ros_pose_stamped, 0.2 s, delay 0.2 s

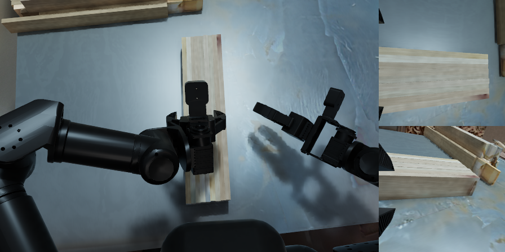R 420 -206 96, 63 61 -47, -6 -57 -82, 47. L 415 -20 141, 57 -4 -82, -7 -100 0, 94. Camera 145 28 1012, 26 -3 -96, -12 -99 0
right_pose: {position: {x: 0.4202, y: -0.2057, z: 0.0960}, orientation: {x: -0.838, y: 0.181, z: -0.285, w: 0.428}}
right_gripper: {position: 0.0474}
left_pose: {position: {x: 0.4151, y: -0.0196, z: 0.1405}, orientation: {x: 0.954, y: -0.035, z: 0.298, w: 0.010}}
left_gripper: {position: 0.0944}

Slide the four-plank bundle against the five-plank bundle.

right_pose: {position: {x: 0.4183, y: -0.2300, z: 0.1274}, orientation: {x: -0.838, y: 0.178, z: -0.285, w: 0.429}}
right_gripper: {position: 0.0944}
left_pose: {position: {x: 0.4153, y: -0.0196, z: 0.1406}, orientation: {x: 0.954, y: -0.035, z: 0.298, w: 0.011}}
